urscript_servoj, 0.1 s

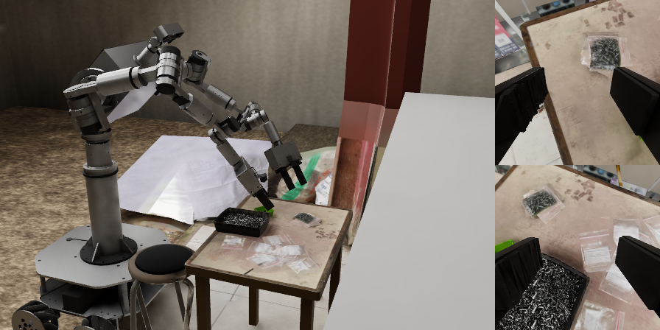R joints 64 69 -53 -78 72 31 74, 552 -157 134, 52 26 -81, 46 -89 1, 72. L joints -19 65 -21 -74 -33 66 -53, 594 96 105, 54 -25 -80, -40 -92 2, 63. Camera 1024 -1686 848, -31 89 -34, 94 33 0
servoj([1.1174, 1.2094, -0.9257, -1.3605, 1.2624, 0.5356, 1.2921]) # right
rq_move(1) # right
servoj([-0.3322, 1.1398, -0.3591, -1.2878, -0.5833, 1.1590, -0.9226]) # left
rq_move(30) # left

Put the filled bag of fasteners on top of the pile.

servoj([1.1171, 1.2126, -0.9231, -1.3602, 1.2641, 0.5346, 1.2908]) # right
rq_move(0) # right
servoj([-0.3148, 1.0528, -0.4072, -1.4517, -0.5884, 1.2490, -0.9192]) # left
rq_move(31) # left
